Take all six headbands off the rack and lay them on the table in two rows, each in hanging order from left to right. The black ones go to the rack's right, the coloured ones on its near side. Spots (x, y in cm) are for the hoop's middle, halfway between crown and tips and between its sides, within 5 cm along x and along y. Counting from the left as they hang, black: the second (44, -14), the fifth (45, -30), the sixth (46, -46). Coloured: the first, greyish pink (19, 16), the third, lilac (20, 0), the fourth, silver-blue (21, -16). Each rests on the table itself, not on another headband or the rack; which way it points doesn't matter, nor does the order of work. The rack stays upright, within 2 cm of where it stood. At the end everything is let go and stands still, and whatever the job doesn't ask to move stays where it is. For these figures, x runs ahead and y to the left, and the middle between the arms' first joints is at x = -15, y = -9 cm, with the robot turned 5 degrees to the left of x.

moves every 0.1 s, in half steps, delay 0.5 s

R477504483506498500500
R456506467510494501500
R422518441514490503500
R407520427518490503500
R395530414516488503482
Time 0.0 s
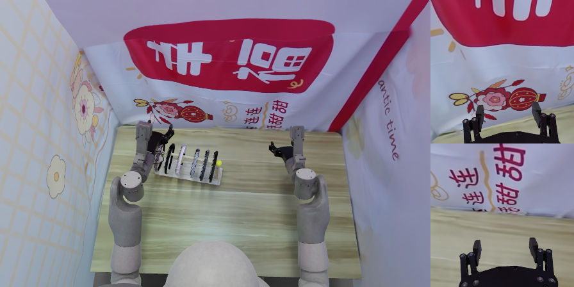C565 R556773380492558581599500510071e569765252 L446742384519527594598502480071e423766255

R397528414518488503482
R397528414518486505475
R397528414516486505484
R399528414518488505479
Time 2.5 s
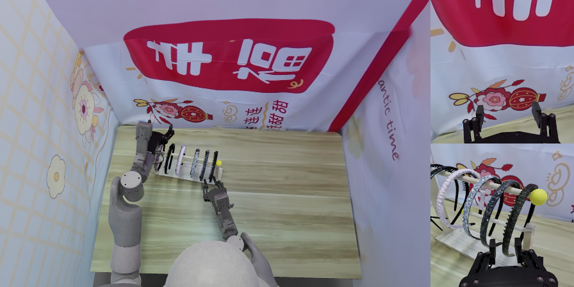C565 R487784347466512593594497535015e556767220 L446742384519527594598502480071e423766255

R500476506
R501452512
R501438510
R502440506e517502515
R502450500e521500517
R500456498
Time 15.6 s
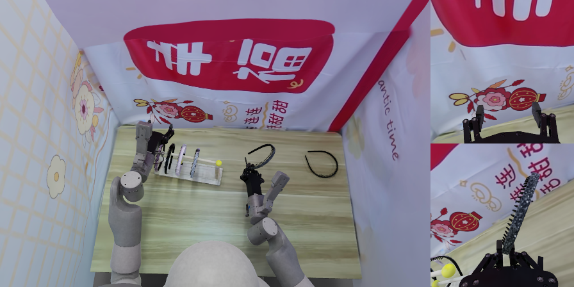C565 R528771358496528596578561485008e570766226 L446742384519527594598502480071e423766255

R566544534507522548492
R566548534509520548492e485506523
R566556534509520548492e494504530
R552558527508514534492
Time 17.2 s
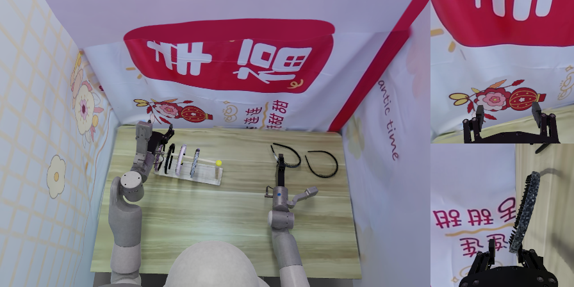C565 R559799375511517598498599483030e558769232 L446742384519527594598502480071e423766255

R497524490468500502500
R502518492460500502500
R499502482468498504500e528496506
R498494470478498501500e528496492
R500500462488500499500
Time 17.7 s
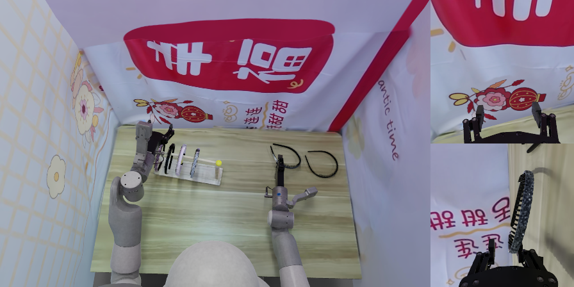C565 R558803374511526596497596474031e559769232 L446742384519527594598502480071e423766255

R498500462496500500500
R498506474
R501504490
hold
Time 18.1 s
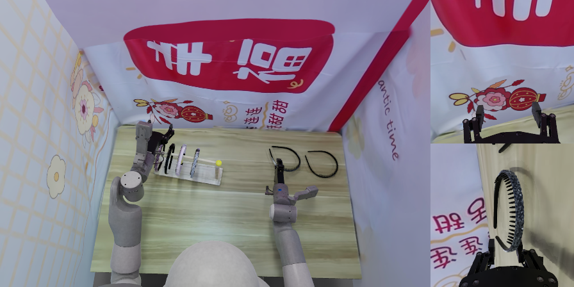C565 R558806369509550586494587451031e561769232 L446742384519527594598502480071e423766255

hold
hold
R502488492 L514504473504502502500
R501474486 L527508444506504502500
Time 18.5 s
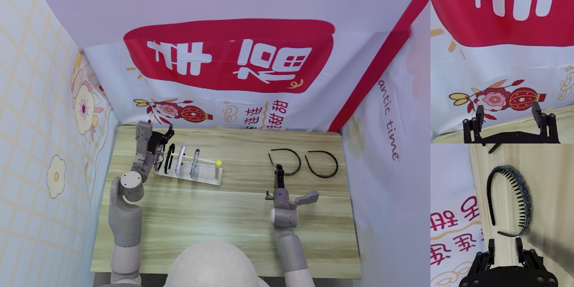C565 R557806365509551585494586449031e563768229 L446742384519527594598502480071e423766255

R509456479502496498500 L545526409508506502492
R515444475504492498500 L553534389512506503492
R524444472506486500500 L557556380510508503479
R530446470506482500500 L555566382508508504482
R538450466508480498500 L552586393508508504473
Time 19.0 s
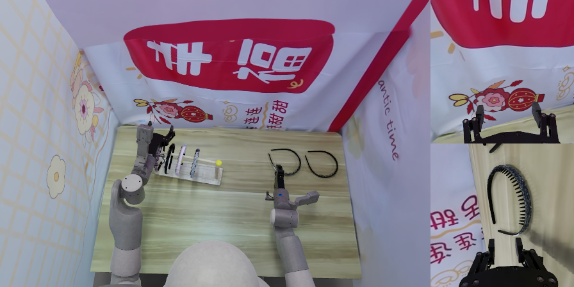C565 R557804364509552585494586449031e564768228 L447742380519525595598503479071e423767250

R536454464508480498500 L548598401508510504481
R532468468506486496500 L535624424506508504486
R523476475504490498500 L529634446506506504494
R511490485500494500500 L517618475504504504500
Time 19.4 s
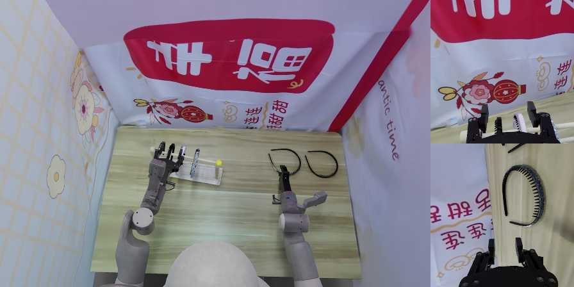C565 R560792358500548588499588452031e571765221 L459750356523514596597508475049e423765222

R506498496 L506592498502504502500
L500544506
L502512502
L502500500
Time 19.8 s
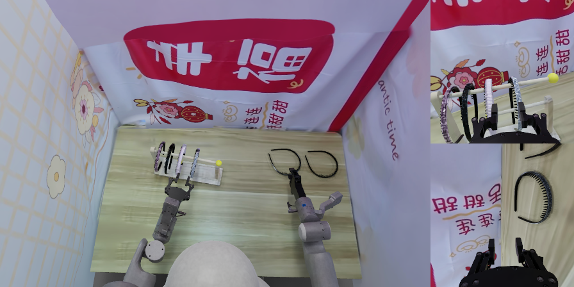C565 R566784352489544589505590456031e578760214 L467771340529506596595513471028e421758205

hold
hold
hold
hold
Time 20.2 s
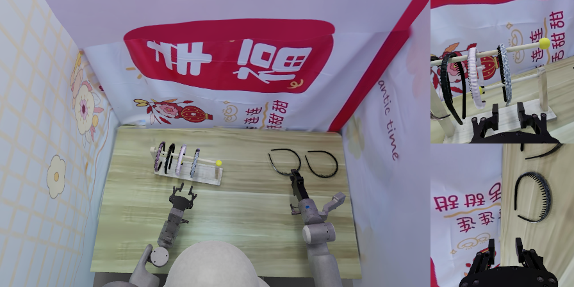C565 R566784352489544589505590456031e580759212 L467783340530505595594514470028e421759206

L507500516
L514500529
L516498541
L519500549
L515498543
L512498533
L505500518500500500473
L502500506500500500473
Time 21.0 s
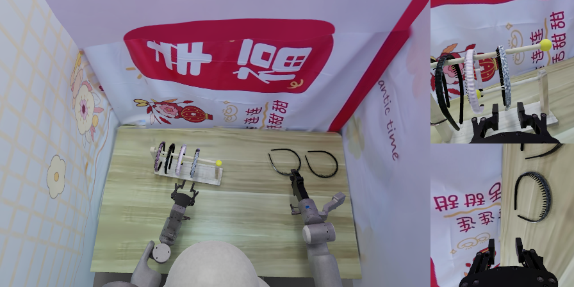C565 R566784352489544589505590456031e580759212 L469783344530505595594514470028e422761209

L500502500500500500485
L500502500500500500493
L500502500500500500493
L500502500500500500493
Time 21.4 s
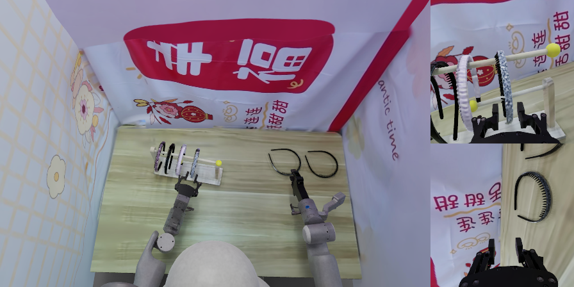C565 R566784352489544589505590456031e580759212 L472783352530505595594514470016e425764216

L502478504
L504456508
L506442506
L504444502
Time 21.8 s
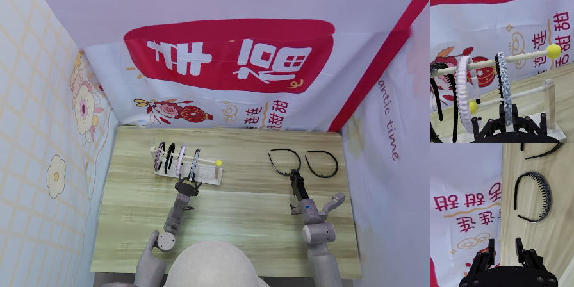C565 R566784352489544589505590456031e580759212 L472783352530505595594514470008e425764216

L502452498
L502460494
L500462494
L502460494
L502458494
